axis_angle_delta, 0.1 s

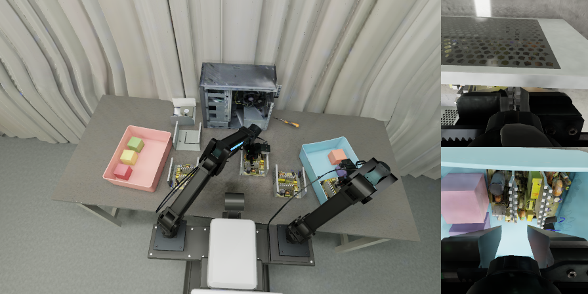R 264 -528 101, 32 10 -94, -30 95 0, 34. L 415 -120 31, -3 -36 -93, 100 -1 -3, 3. Camera -188 37 1146, 51 2 -86, 4 -100 0

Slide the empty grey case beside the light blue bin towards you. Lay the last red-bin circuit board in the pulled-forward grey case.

right position: 0.0 0.0 0.0; gripper: 3.4
left position: 0.5 0.5 -0.5; rotation: 0.72 -0.61 0.32 1.6; gripper: 0.0
